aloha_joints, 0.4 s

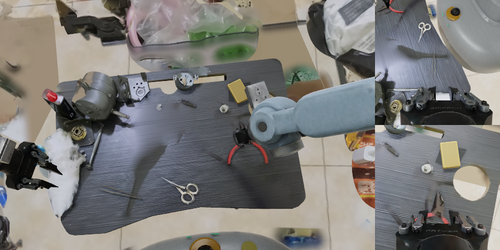R joints 18 59 -103 94 131 -7 39, 391 -146 28, 18 4 -98, 20 -98 0, 42. L joints -38 -22 106 -97 -20 -11 48, 314 286 161, -16 -40 -90, -93 37 0, 25. Camera 117 35 1126, 28 -3 -96, -12 -99 0
[-0.657, -0.381, 1.853, -1.692, -0.351, -0.187, 0.841, 0.24, 0.312, 1.026, -1.803, 1.645, 2.294, -0.128, 0.689, 0.41]

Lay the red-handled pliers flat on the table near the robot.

[-0.657, -0.381, 1.853, -1.692, -0.351, -0.187, 0.841, 0.25, 0.299, 1.031, -1.796, 1.629, 2.295, -0.129, 0.686, 0.39]
